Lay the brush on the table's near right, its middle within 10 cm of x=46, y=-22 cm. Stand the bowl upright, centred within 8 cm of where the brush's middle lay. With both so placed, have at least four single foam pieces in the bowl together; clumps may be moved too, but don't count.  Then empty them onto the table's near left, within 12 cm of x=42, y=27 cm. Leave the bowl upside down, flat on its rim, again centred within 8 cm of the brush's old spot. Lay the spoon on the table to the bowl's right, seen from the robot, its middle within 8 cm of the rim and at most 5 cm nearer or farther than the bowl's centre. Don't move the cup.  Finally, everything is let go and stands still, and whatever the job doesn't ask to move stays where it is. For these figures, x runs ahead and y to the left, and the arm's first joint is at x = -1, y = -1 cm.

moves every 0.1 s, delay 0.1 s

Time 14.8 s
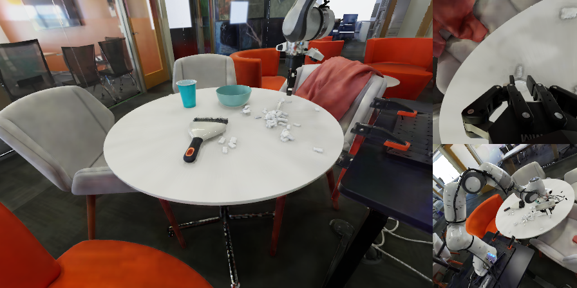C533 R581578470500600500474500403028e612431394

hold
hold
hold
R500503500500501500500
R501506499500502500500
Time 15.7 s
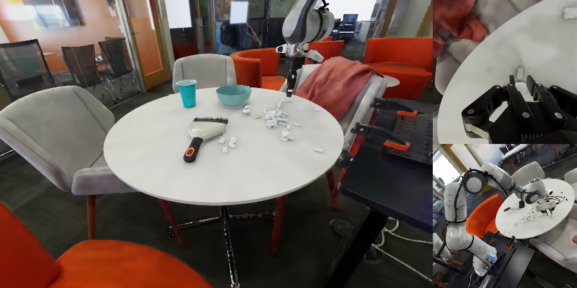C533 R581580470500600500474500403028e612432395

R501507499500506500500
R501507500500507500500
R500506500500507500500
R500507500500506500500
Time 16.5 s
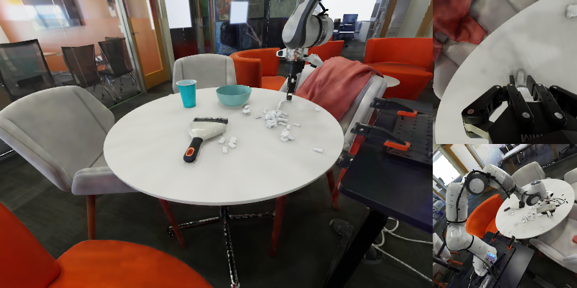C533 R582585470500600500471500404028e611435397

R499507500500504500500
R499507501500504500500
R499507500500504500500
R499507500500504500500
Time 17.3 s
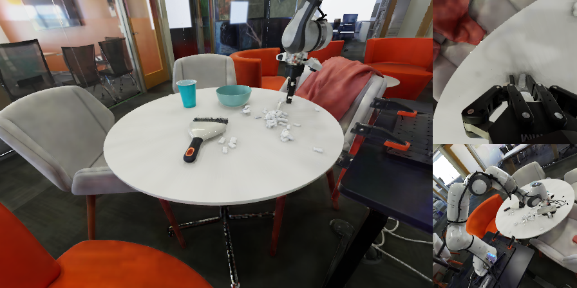C533 R582588470500600500471500404028e611437398

R498511500500503500500
R498513500500503500500
R498515500500503500500
R500500500500500500500
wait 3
R500500500500500500472
R500500500500500500472
R500500500500500500475
R501501499500500500485
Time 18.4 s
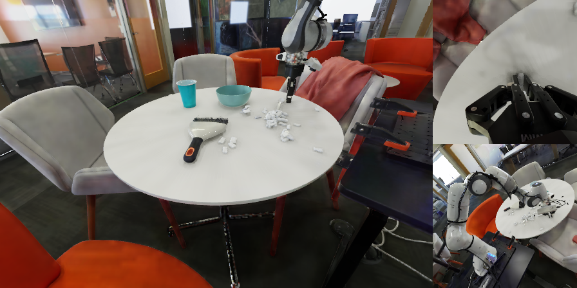C533 R582588470500600500471500404010e611437398

R501501499500500500490
R501501499500500500490
R501501499500501500490
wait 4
R501486499
R501472499
R501452499
R501434497
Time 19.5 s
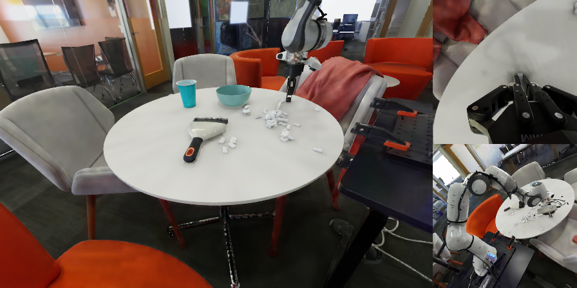C533 R581585472499600501471501404010e611435397

R503431493
R505433489
R506453486
R507471485
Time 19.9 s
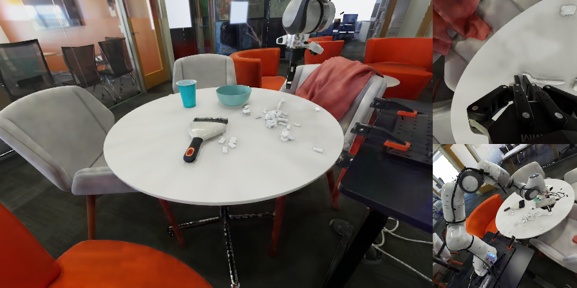C533 R580569474499600502471501404010e613427392

R507485486
R506492487
R505493489
R505492491
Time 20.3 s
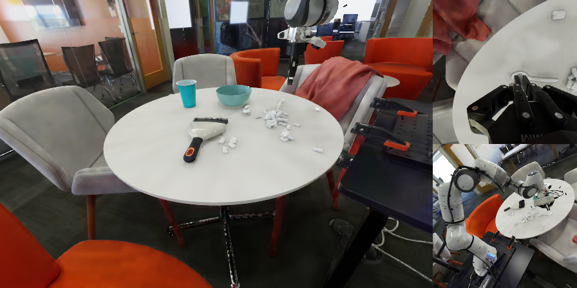C533 R581567472499600501471501404010e614424390

R504491492
R504491493
R504491493
R504491493
R504491493
R504491493
R504491493
R502491494
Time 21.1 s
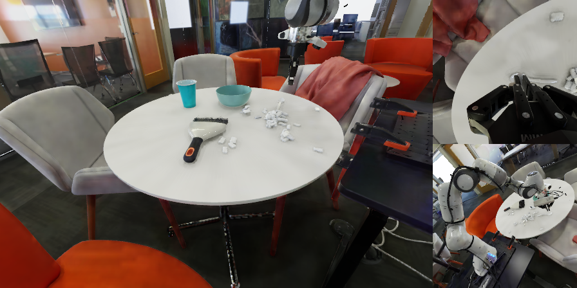C533 R582566471499600500471500404010e614423390

R501494496
R500497498
hold
hold
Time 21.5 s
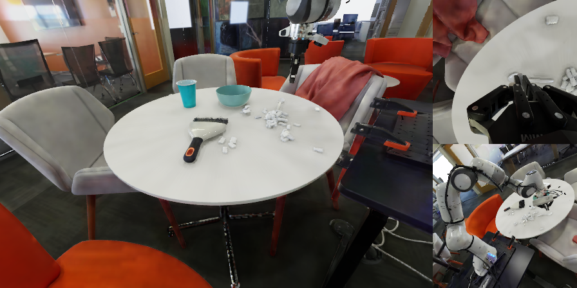C533 R582564470500600500471500404010e615422389

hold
hold
hold
hold
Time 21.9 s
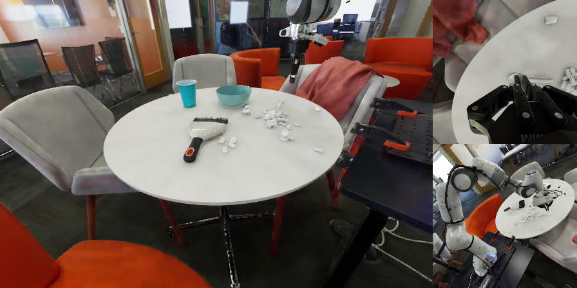C533 R582565470500600500470500405010e615422389

hold
hold
hold
hold
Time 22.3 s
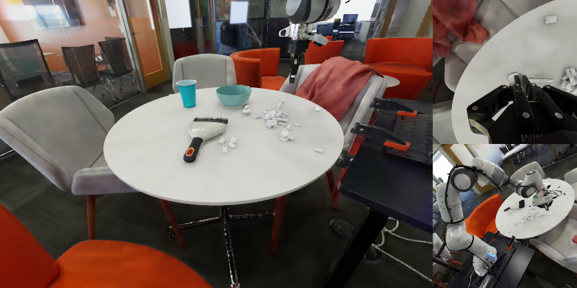C533 R582565470500600500470500405010e614422388

hold
R485501502500504500490
R470501503500509500490
R466501504500509500490
R459502506500511500490
R456504508500513500490
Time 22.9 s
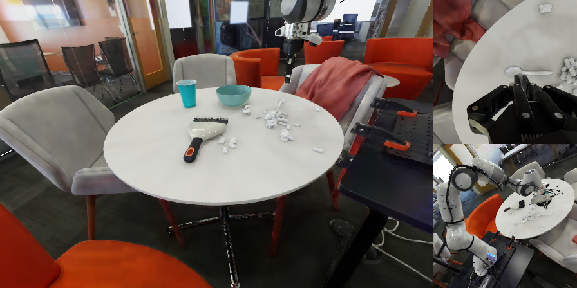C533 R574564469500600500462500407010e611423388

R453505510500515500490
R463505509500511500490
R461506509499512501490
R459506510499513501490
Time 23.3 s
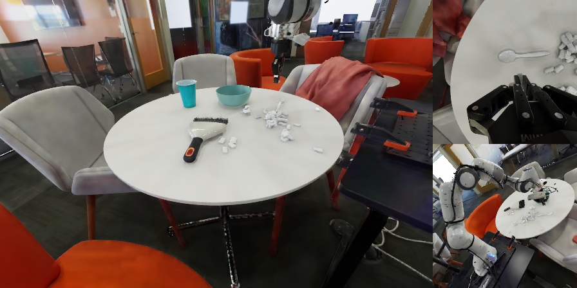C533 R562563470501600501452501413010e605426387

R454505511499515501490
R463505509499512501490
R460506509500512501490
R458506509499514501490
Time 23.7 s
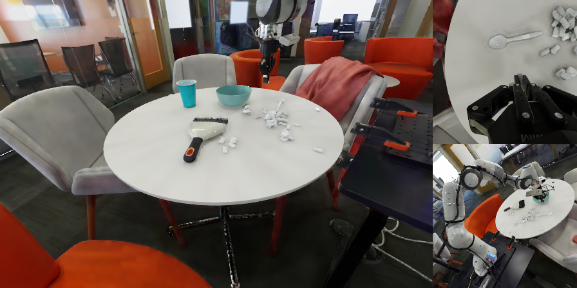C533 R551563471501600500441501419010e599430387

R452506509499516501490
R461506508499512502490
R459507509500512502490
R458508509499513502490
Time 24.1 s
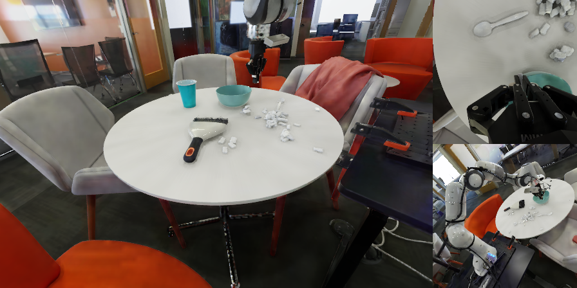C533 R539563472501600501431501428010e594435387

R453507510499515501490
R461507509499512501490
R459513509499513501490
R458519508499516501490
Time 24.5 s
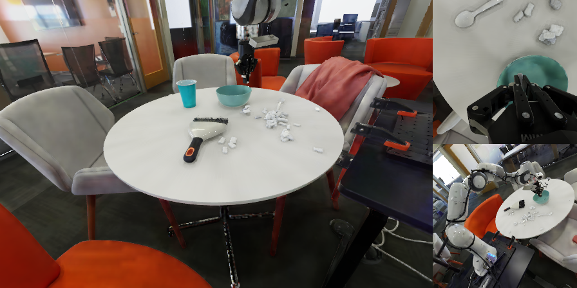C533 R528563473502600501422502437010e589442387

R460521509499516502490
R464533509499512502490
R470543508499507502490
R478543508499504501490
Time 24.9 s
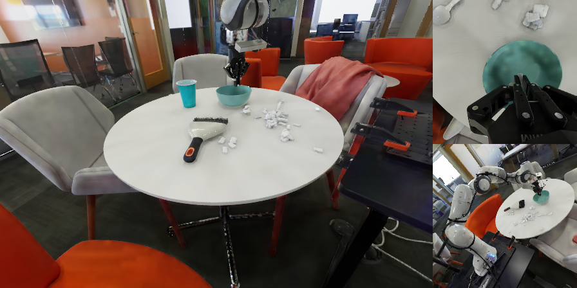C533 R518568473502600500415502448010e585451388

R485548508
R490549507
R493536506499501502520
R494524505499501502520
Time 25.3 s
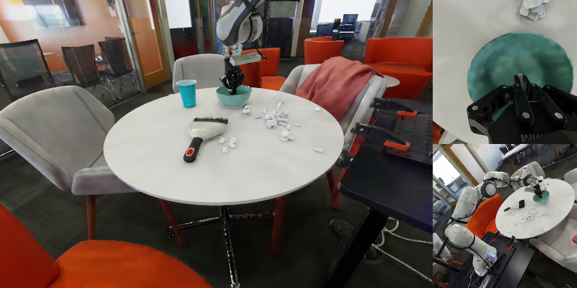C533 R516581473503600500414502448010e582462389

R495512506500501503520
R495505505500501503511
R497503504499501503500
R497504503499501503500
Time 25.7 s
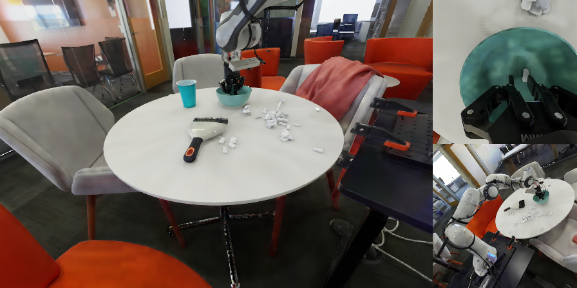C533 R515583474503600501414503448030e582466389

R498505503
R499505502
R499506502
R499506502
R499506502
R499506502
R499489502
R499472502
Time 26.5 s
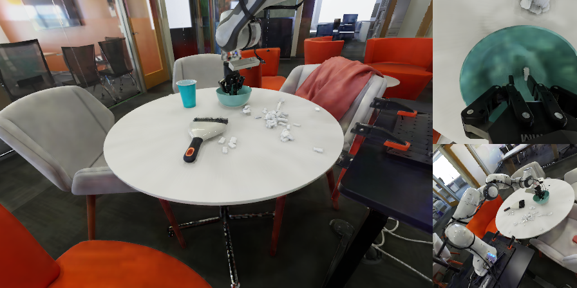C533 R514582475502600501414502449030e582465389

R510453498499502502500
R521439492498504501500
R537449482497507501500
R549464474496510500500
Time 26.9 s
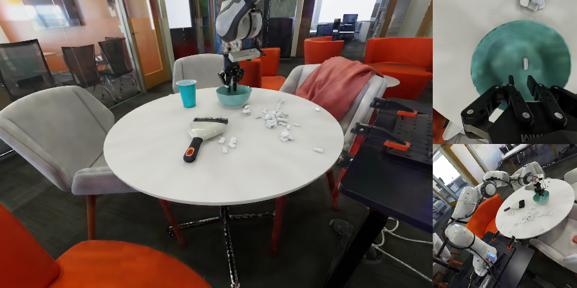C533 R516569477501600503413502451030e584457388

R556481468496512501500
R544492472497509501500
R543498472498509501500
R543498472499510502500
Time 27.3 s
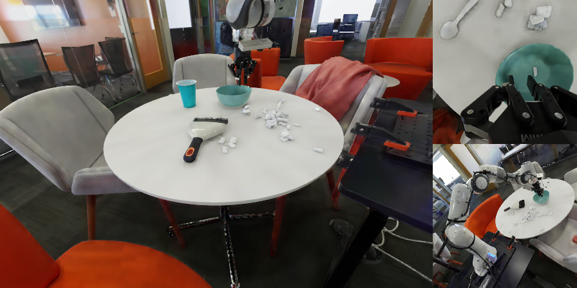C533 R529565473502600500409502460030e587443386

R547498472500511502500
R538496476500509502500
R540495475499509502500
R540494475499509502500
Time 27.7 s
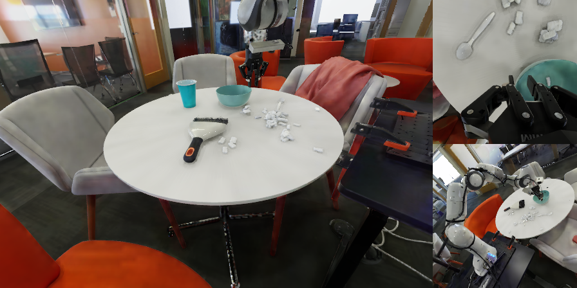C533 R540567469503600500405502468030e590435384

R545495474500510503500
R536494478500508503500
R538494478500509503500
R539494477500510502500
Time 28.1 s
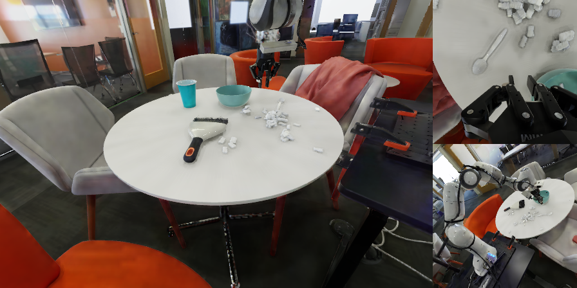C533 R552567465502600500403502477030e594429382

R544494476500511502500
R534494479500508502500
R535494479501508503500
R537494478501509503500
